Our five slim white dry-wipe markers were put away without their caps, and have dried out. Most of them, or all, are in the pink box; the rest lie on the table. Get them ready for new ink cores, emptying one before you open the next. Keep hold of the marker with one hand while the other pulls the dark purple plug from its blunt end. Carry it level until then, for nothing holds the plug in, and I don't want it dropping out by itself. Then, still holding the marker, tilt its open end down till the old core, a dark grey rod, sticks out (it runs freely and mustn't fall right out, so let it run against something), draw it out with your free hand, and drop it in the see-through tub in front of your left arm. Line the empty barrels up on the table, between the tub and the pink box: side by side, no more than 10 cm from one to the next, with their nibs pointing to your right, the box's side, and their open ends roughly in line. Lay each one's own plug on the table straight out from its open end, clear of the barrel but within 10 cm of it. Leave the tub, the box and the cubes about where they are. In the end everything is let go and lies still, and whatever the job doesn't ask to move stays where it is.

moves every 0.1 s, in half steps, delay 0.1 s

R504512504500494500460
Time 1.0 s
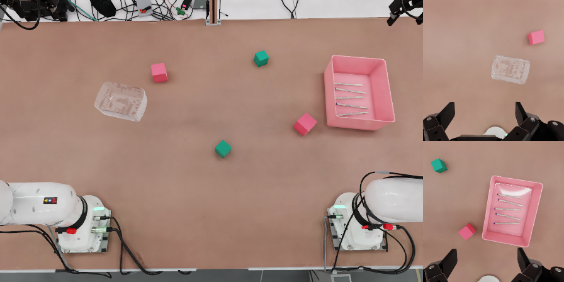C569 R648647402495600497600505507089e642590286 L382636400497600498600503496090e379590286

R508522508500486500460
R522554518502466498460
R536584528502450496464
R554622538504430494481
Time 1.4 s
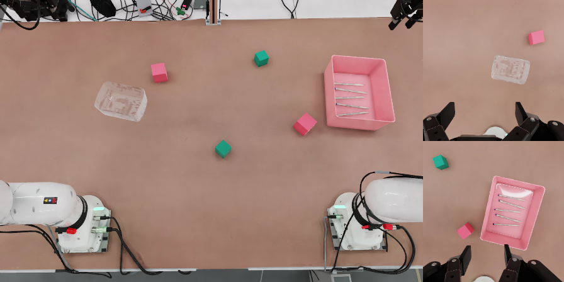C569 R649652404496600497598505520048e643590288 L382636400497600498600503496090e379590286

R564646544504416492487
R570662548504408492500
R572666548504402494500
R572664548506400494500
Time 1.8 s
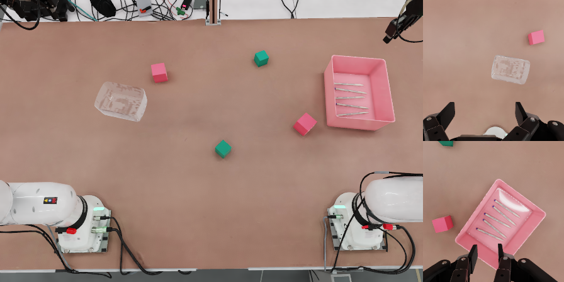C569 R658675412499600498579502561034e644592295 L382636400497600498600503496090e379590286

R572660550506400494500
R570658548508404494500
R566656546508406496500
R556654538506420496500
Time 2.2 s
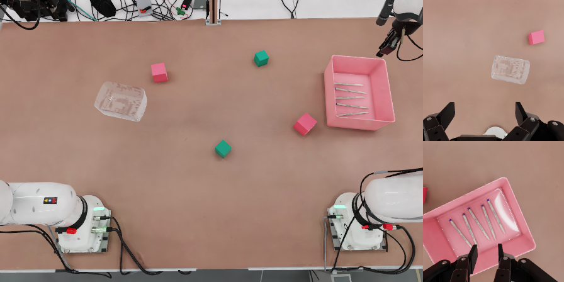C569 R668700420501600502539498592034e646595306 L382636400497600498600503496090e379590286

R546650532504434498500
R526646522504458500500
R512642516502474502500
R500634508502486504500
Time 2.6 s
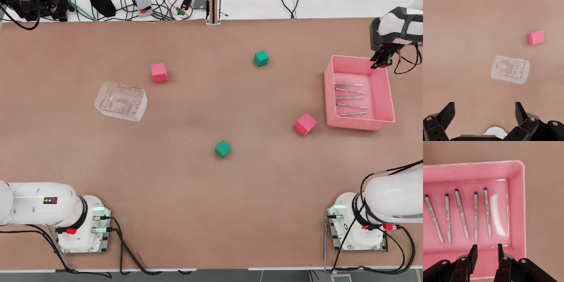C569 R674724423502600504513496599034e648601317 L382636400497600498600503496090e379590286

R494626506502494504500
R494606504502496504500
R496588502
R496560502
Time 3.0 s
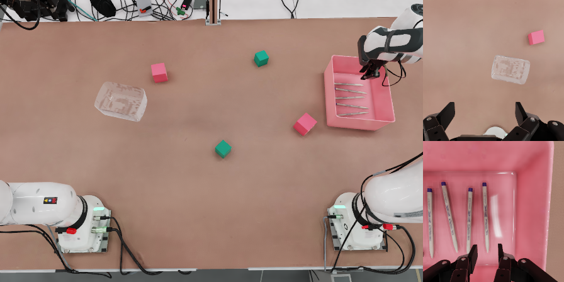C569 R674742424502600503510497599034e649607326 L382636400497600498600503496090e379590286

R496538502
R496516504504500504500
R496502504504500504500
R496496504
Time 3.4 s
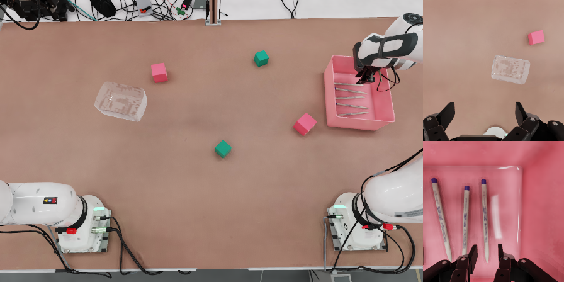C569 R674748424502600503510497599034e650609330 L382636400497600498600503496090e379590286

R496494502
R496494502
R498496500
R498496498
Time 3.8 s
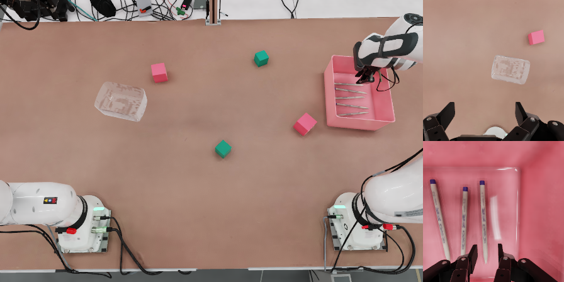C569 R674748424501600504510496599034e650609330 L382636400497600498600503496090e379590286

R498496498
R498496498
R498496496
R498496496
R498496496
R498496496
R500498496
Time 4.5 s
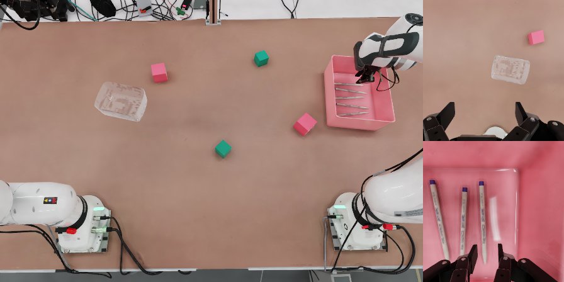C569 R673747424500600505510495599034e650609329 L382636400497600498600503496090e379590286

R500498496
hold
hold
hold
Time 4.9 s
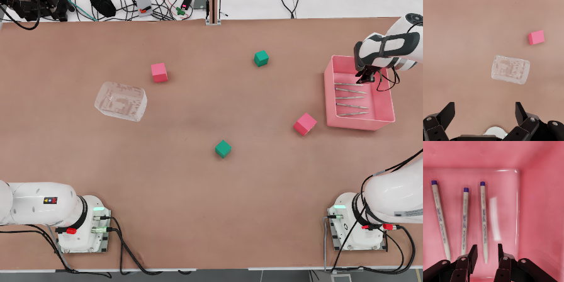C569 R673747424500600505510495599034e650609329 L382636400497600498600503496090e379590286

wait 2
R500506502
R498510502
R496516502
R494522502
R494524504
R494526506
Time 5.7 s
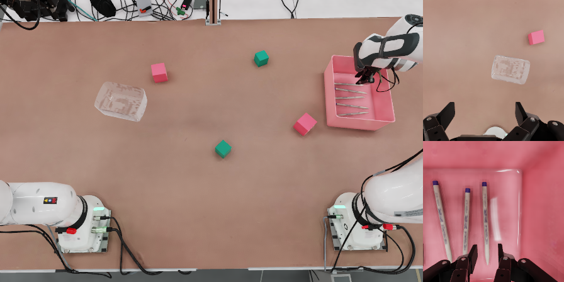C569 R673748423500600505510495599034e650609329 L382636400497600498600503496090e379590286

R494530510
R494530512
R494534512
R494534512
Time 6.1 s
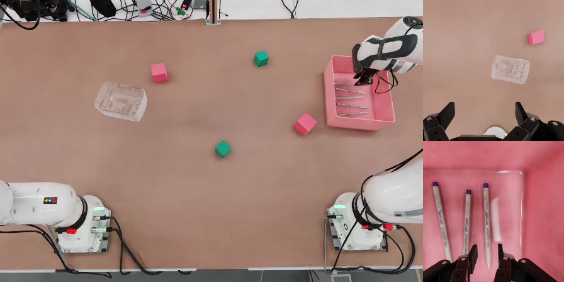C569 R672750423500600505509495599034e650609330 L382636400497600498600503496090e379590286

R496532512
R496530512
R498530512
R498530512
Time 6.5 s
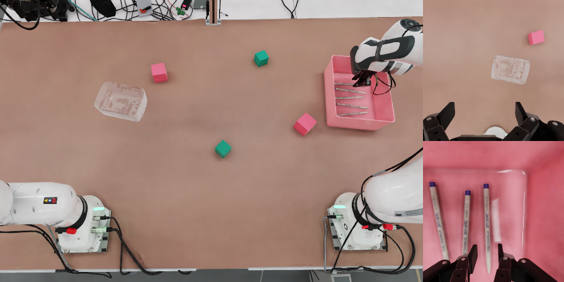C569 R672752423500600505509495599034e650610331 L382636400497600498600503496090e379590286

R498530514
R498530514
R498530514
R498530514
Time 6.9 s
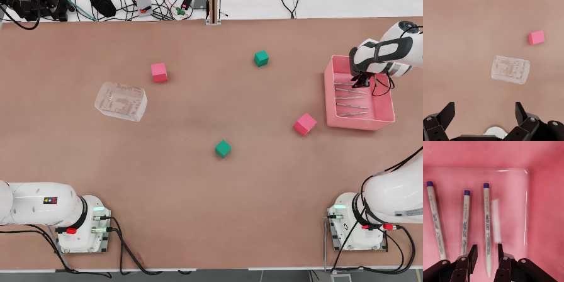C569 R671754423500600505509495599034e651611332 L382636400497600498600503496090e379590286

R500530514
R500530514
R500530514
R500530516
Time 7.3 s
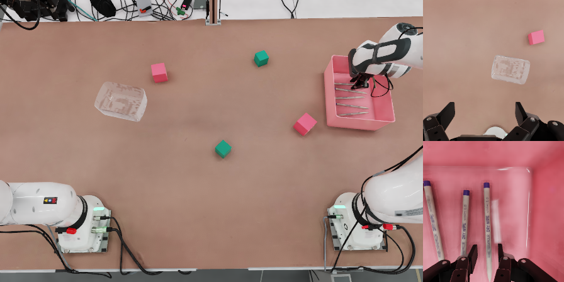C569 R671756422500600505509495599035e651612332 L382636400497600498600503496090e379590286

R500534516
R500538514
R500500500
hold
hold
hold
R500498500
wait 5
R500498498500500500466 L500500500500500500460
R500498498500498500466 L500500500500500500460
R500498498500498500467 L500500500500500500460
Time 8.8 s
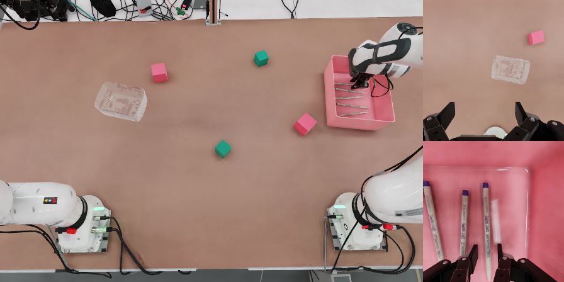C569 R671755423500600505510495599016e651612332 L382636400497600498600503496073e379590286

R500500498500498500484 L500500500500500500460
R500498500500498500491 L502500500500500500476
R500496500500498500491 L502502500500500500483
R500476500500498500491 L520516494498492500500
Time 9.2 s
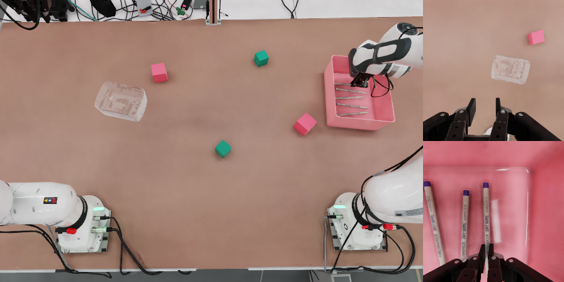C569 R671755422500600505510495599009e651611332 L382636400497600498600503496032e379590286

R500456500 L538530490498486500500
R500416498 L576560480496470500500
R500384496 L608584473496460498500
R492358490 L632604465494452496500
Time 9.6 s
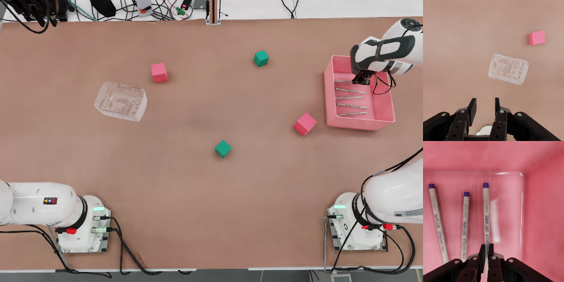C569 R671747423500600505510495599009e650608327 L390642399496600495600504507032e380590285

R486344486 L644614455494446496500
R452368470 L644616451494442496500
R420398456496496496491 L642616449496442494500
R376444435496496496491 L640614449496440494500
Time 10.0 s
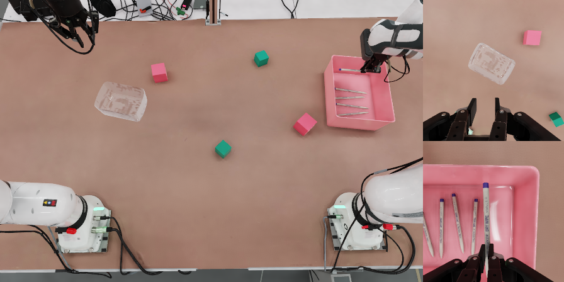C569 R666725421498600506509494599009e647600316 L413660393499600490594504533032e382590285

R346478425496494496491 L638614451496440494500
R330498417496494496491 L638614453496440492500
R328502415496494496491 L640614455494440492500
R332500419498496496491 L642616459494440492500
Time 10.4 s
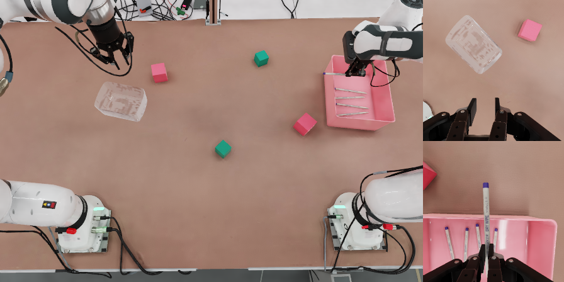C569 R640722409498600502506498600009e642595305 L435677387505599489580502560032e385590286

R336496425502496496491 L642616461494440492500
R336496427502496496491 L644616461494440490500
R336496429502494496491 L646616461494440490500
R334504431502494496491 L644614461496440490500
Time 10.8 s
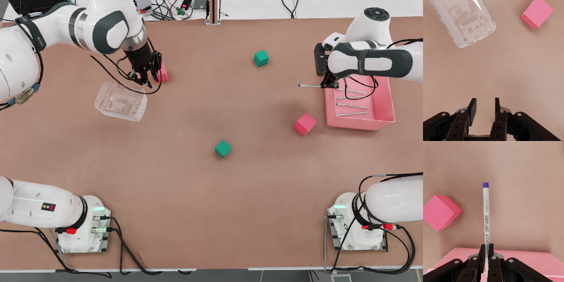C569 R613723396498600500504500600009e637593298 L457695381512599489559502581032e388592291

R334512435504496498491 L644614463496440490500
R334528437504496498491 L646614463496440488500
R336540439 L646614463496440488500
R334550441502496498491 L644614463496440488500
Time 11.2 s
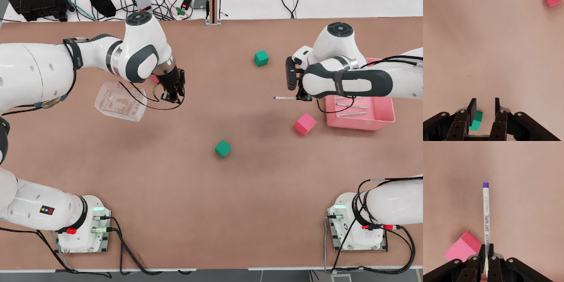C569 R587725384499600500501500600009e632592296 L479712375520598493532500595032e394595300

R330560447500494500491 L642616467498442490500
R332572453 L632614475498450494500
R336580461 L624612483500458496500
R362586479498498502491 L610606499500472498500
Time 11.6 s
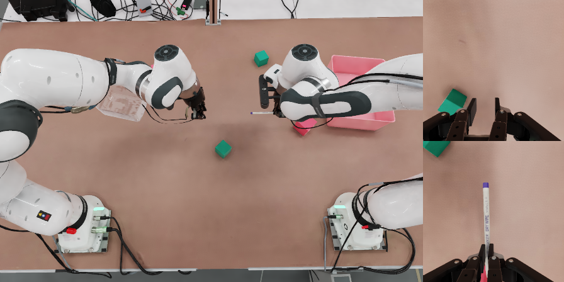C569 R564733371500600500498500600009e626594300 L500729367525597498505501600032e404602310

R386590491 L600600513502482498500
R424578510 L588586520502490498500
R452566522 L582576524502494500500
R470544528 L570552524
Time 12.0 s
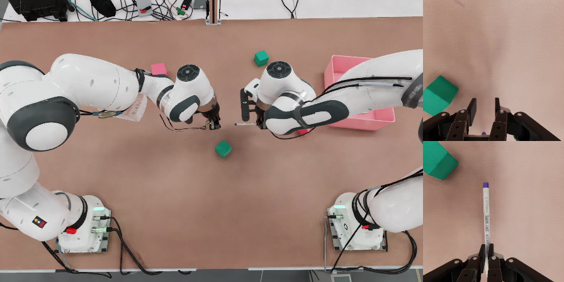C569 R553744366500600499498501600009e620599308 L513744366526596499499502600032e414611317

R478526528 L564534522
R478514526 L552516520
R478508524 L538506516
R478506522 L524500514
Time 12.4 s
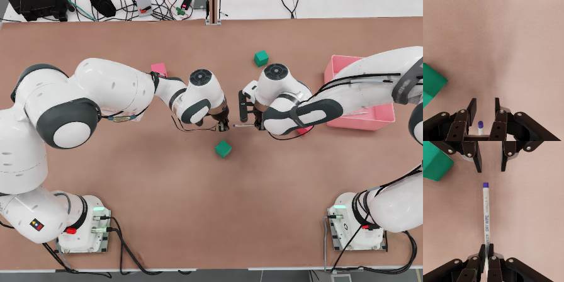C569 R552746367500600498498502600009e619601311 L521748367527596499498502600032e420617320

R480508522 L512498512
R482510518 L504498512
R486510512 L500500510
R492510506 L498500508
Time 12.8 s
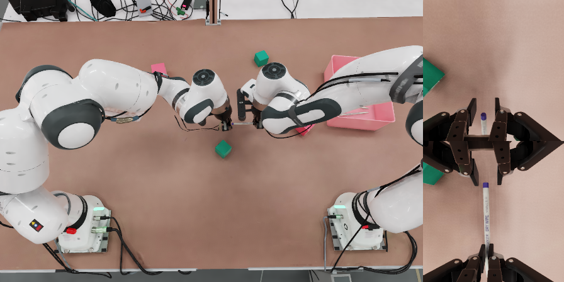C569 R550746370499600499498500600009e618601312 L523748368528596499498501600032e421619320

R498506504 L498500508
R500500500 L498500508
R502496500 L500500506
R502494498 L502500504
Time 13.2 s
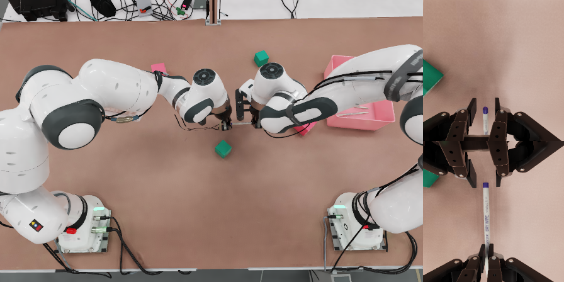C569 R549748370499600499498501600009e617603314 L523748369526596500498501600032e422619320

R504494498
R504494498
R504494498
R504494498
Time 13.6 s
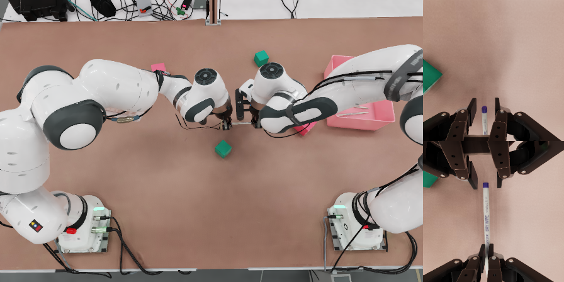C569 R549747370499600499498501600009e617602314 L523748369526597500497500600032e422619320

R504494498
R504494498
R504494498
R504496496
R504498496
R504500494
R506500494
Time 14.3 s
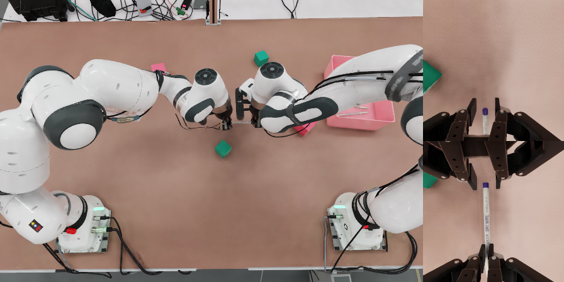C569 R549747371499600500498500600009e617602313 L523748369526597500497500600032e422619320

R504500494
R504500496
hold
hold
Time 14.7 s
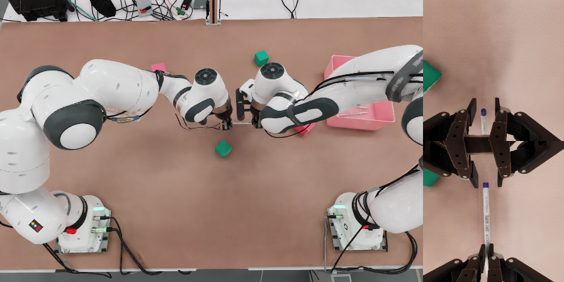C569 R550747370499600500498500600009e617602313 L523748369526597500497500600032e422619320

hold
hold
L498500498
L498500494
L498500494
L498500494
L498498494
L498498494
L498500494
L498500494
L498498496
L496500496
L496498498
L496498498
hold
hold
L498496500
L498496500
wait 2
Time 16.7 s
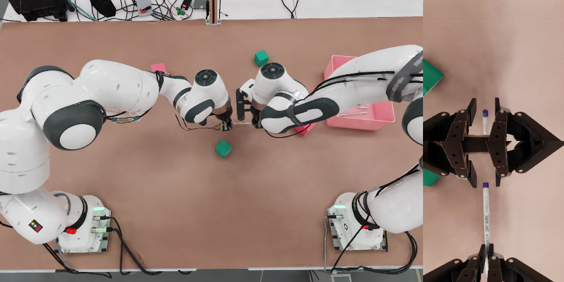C569 R550747370499600500498500600009e617602313 L523748368526597500498500600032e422619320

hold
hold
hold
hold
L500500502500500500469
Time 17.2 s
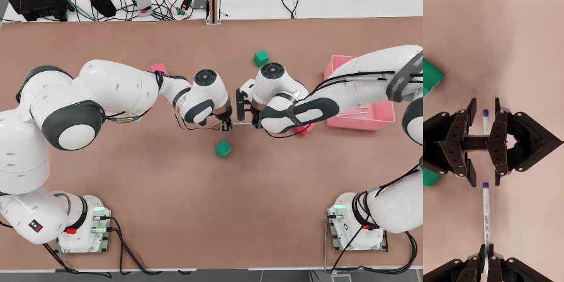C569 R550747370499600499498500600009e617602313 L523748368526597500498500600032e422618320

L500500502500500500469
L500500502500500500470
L500500502500500500486
L498500502500500500494
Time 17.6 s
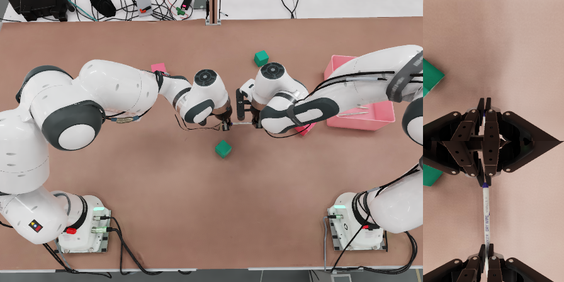C569 R550747370499600499498501600009e617602313 L523748368526597500498500600007e422618320

L496500502500500500494
L486498502500500500494
L478496502
L460496500
L444494500
L428496500
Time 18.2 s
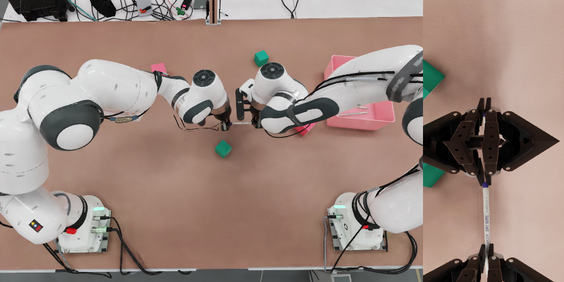C569 R549746370499600500498500600009e617602313 L520748368526597501497500600007e420617319

L422496498
R506506498 L428504498
R508508496 L436510496
R532520498500498498491 L452524496
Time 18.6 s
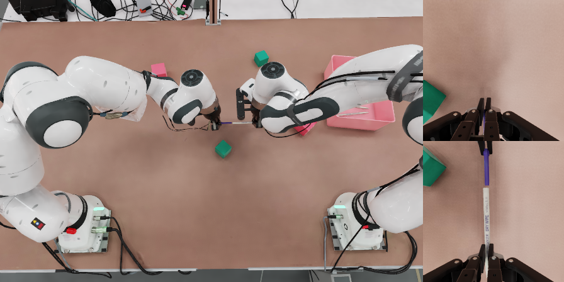C569 R550747370500600499498501600009e618602313 L509749369525597502496499600007e416614319

R554532502 L464534492
R572542506500498496491 L482534490498504496494
R578546510502496496491 L496532492498504496494
R558536514504496486491 L506524494498504496494
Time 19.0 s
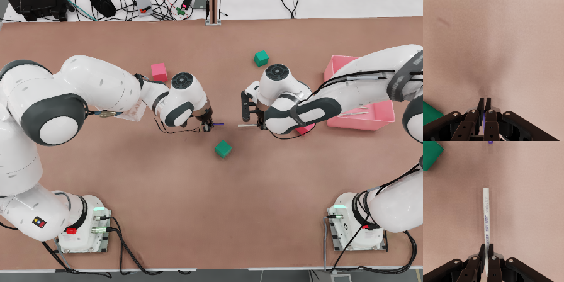C569 R559751369502600497499503600009e618602314 L502753369524597502496499600007e414613320

R534526518506496478491 L512520496496504496494
R504510520506496462491 L514514500496504496520
R482496522506498450491 L514512500498504496520
R462480524506498442491 L516508500498504496520
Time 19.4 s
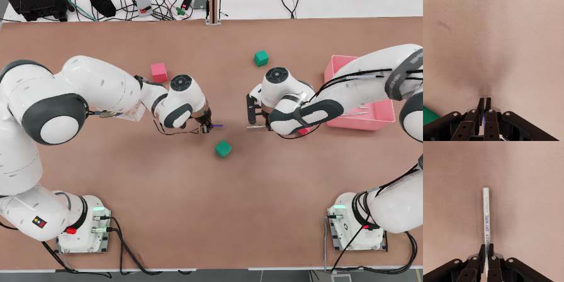C569 R567753369519598498497503600009e616604315 L502754368525597502496499600018e414613320

R452474528506500438491 L516506500498504496509
R452476528506500440491 L516492500
R456480530508500444491 L518476500498502494500
R466484528508500460491 L536472500498502482500
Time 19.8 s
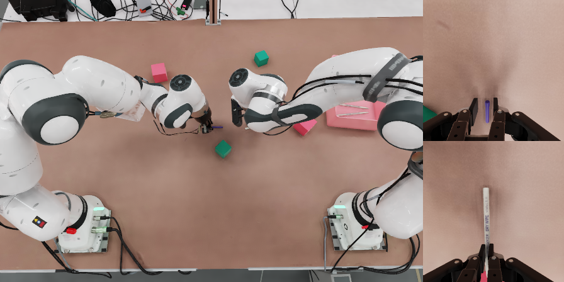C569 R562745368548588498497504600009e606609315 L503754368525597501497500600027e413613321

R474484526508500474491 L550470502498502472500
R486478520506500486491 L566482502500502458500
R494468516506500494491 L576500500500502448500
R496474516508500496491 L584518498498502442500
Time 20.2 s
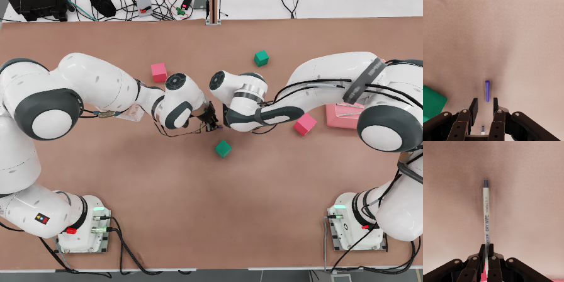C569 R559742369556583498498504600009e601613317 L511748368542591502497498600027e409616326

R496480512508498498491 L590528498496502438500
R496486510506498498491 L594530505496500442500
R496492508506498498491 L596528507496498444500
R496494508506498498491 L590522510496498458500
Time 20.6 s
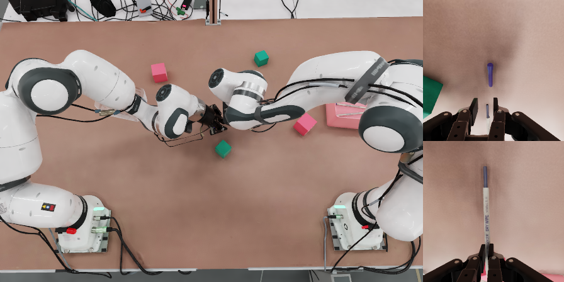C569 R559740369557582498498503600009e601612316 L521751367565576502498499600027e401630341

R496496508506498498491 L586518512496498470500
R494496508506498500491 L576514516498500482500
R496496510506498500491 L570510514500500490500
R496496510 L558506512502502494500
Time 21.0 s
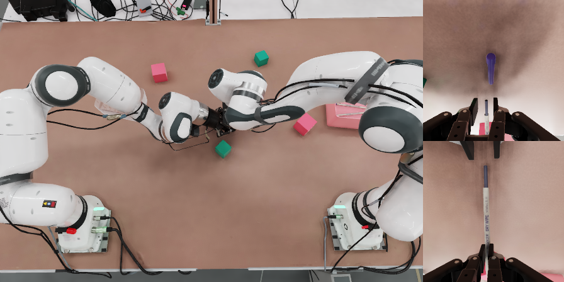C569 R559739369557582499498502600009e601612316 L530754368573568502497501600027e400643349

R498498508 L548506506
R500500506 L534510506
R500502504 L520514506
R500504502 L514518508
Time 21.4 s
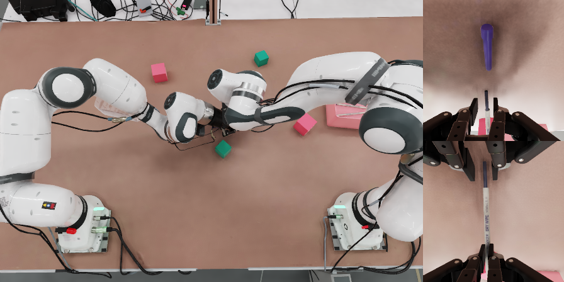C569 R559739370557582501497501600009e601612316 L534752368574567502498500600027e402645349

L510518506
L512518506
L512516504
L512514504
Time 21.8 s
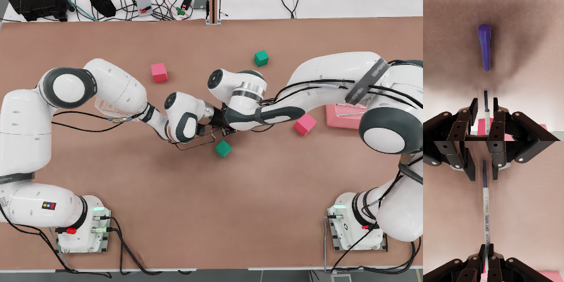C569 R559739370557582501497501600009e601612316 L534753368574567502497500600027e403646349

L510510500
L506506500
hold
hold
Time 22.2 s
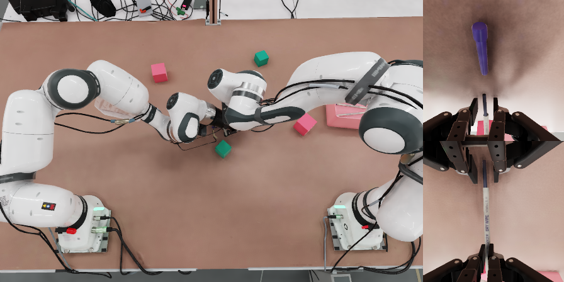C569 R558739370557582501497500600009e601612316 L536755368574567502497500600027e404648349

hold
L498498500
L496498498
L496498500
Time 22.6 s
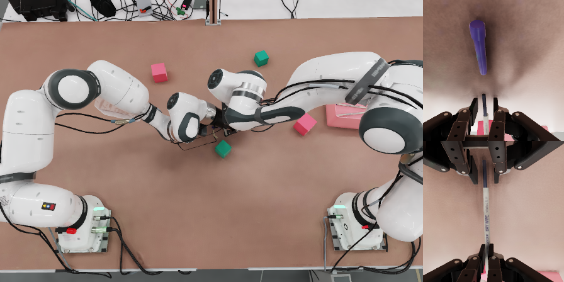C569 R559739370557582501497501600009e601612316 L536755369574567502498500600027e404648349

L496498500
L496498500
L496498500
L496498500
L496498500
L496498498
L496498498
L498498498
L498498498
L498498498
L498496498500500500474
L498496498500500500474
L498496498500500500474
L498498498500500500491
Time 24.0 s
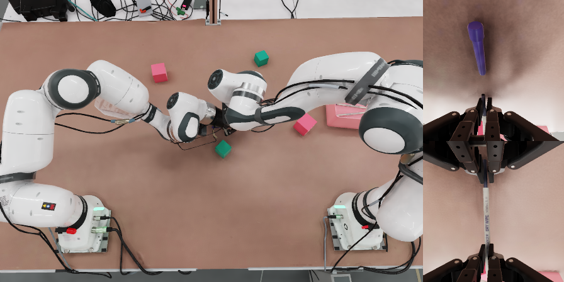C569 R559739370557582501497500600009e601612316 L536755369574567501498500600004e404648349

R500494500 L494496498
R502488500 L490494498
R506472500 L476488498
R510454500 L464482498
R514436500 L452474496
